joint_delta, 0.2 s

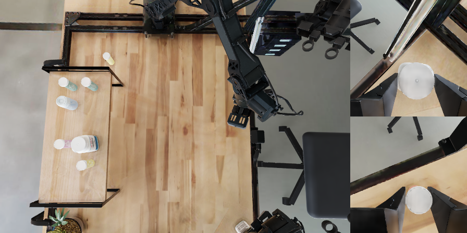R joints 37 121 87 -35 -11 -28, -322 -105 47, -38 15 -91, 38 92 0, 27. L joints -51 104 71 -55 24 82, -310 326 79, -26 32 -91, 74 67 2, 43. Camera -65 21 730, 0 -13 -99, -100 -1 0

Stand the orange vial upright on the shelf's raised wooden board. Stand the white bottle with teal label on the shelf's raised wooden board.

R491477505470504505473 L515457505463498468457
